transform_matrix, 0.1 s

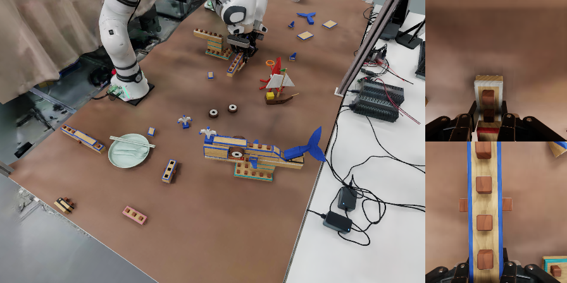R 411 -58 60, -1 -2 -100, -100 -5 1, 35. L 412 -17 23, 2 -53 -85, 100 5 -1, 32. Camera 838 -1160 901, -28 50 -82, 88 48 -1
right matrix: 0.046 -0.999 -0.008 0.411 -0.999 -0.046 -0.023 -0.058 0.022 0.009 -1.000 0.060; gripper: 0.035
left matrix: -0.042 0.999 0.020 0.412 0.848 0.046 -0.528 -0.017 -0.528 -0.005 -0.849 0.023; gripper: 0.032

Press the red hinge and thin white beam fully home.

right matrix: 0.047 -0.999 -0.006 0.411 -0.997 -0.046 -0.069 -0.062 0.069 0.010 -0.998 0.051; gripper: 0.000
left matrix: -0.034 0.999 0.004 0.408 0.857 0.031 -0.514 -0.013 -0.514 -0.014 -0.858 0.005; gripper: 0.000
